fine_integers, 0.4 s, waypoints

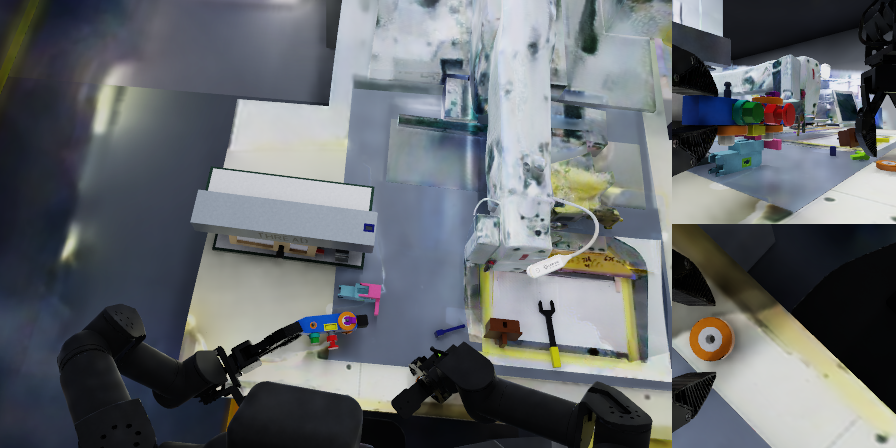R 231 -261 31, -1 1 -100, 71 71 0, 60. L 313 60 104, 57 -82 0, 0 0 -100, 26. Camera 62 -41 1441, 37 2 -93, 9 -100 1
23070,-26140,3079,-11995,-28854,-93,5956,31284,6022,10415,-5854,18808,-18742,2627

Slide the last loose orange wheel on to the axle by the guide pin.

22977,-26005,1216,-11945,-28873,-127,5994,31284,6015,10418,-5880,18813,-18725,0
